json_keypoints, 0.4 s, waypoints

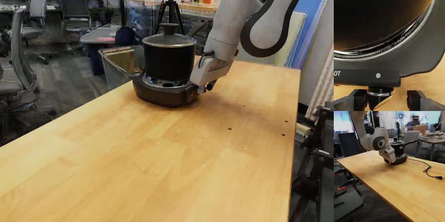R 549 -24 47, 20 11 -97, -2 -99 -11, 45. Camera 267 598 323, 50 -72 -47, -82 -57 1
{"arm": {"points": [524.8, -37.2, 164.1, 550.1, 7.7, 51.1, 548.7, -56.5, 43.7]}}

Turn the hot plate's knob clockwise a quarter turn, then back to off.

{"arm": {"points": [525.7, -79.0, 152.1, 551.5, 6.9, 66.2, 550.6, -48.4, 34.3]}}
